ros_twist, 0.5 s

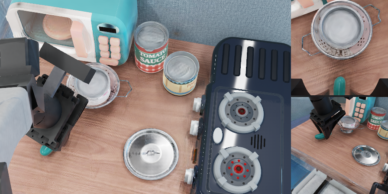R 287 71 19, 39 -14 -91, -35 -94 -1, 38. Camera -11 -161 793, 47 10 -88, 21 -98 0

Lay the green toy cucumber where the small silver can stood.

twist: {linear: {x: -0.003, y: 0.000, z: 0.015}, angular: {x: 0.02, y: -0.07, z: 0.01}}
gripper: {position: 0.000}
